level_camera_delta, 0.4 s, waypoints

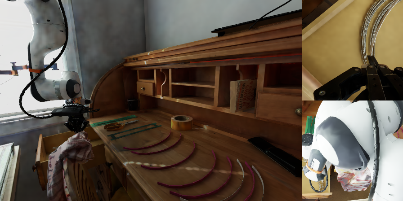R -409 338 754, 0 100 0, -100 0 3, 1. Camera 316, -1 20 98, 100 4 0

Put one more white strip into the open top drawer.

R500564505500499500499
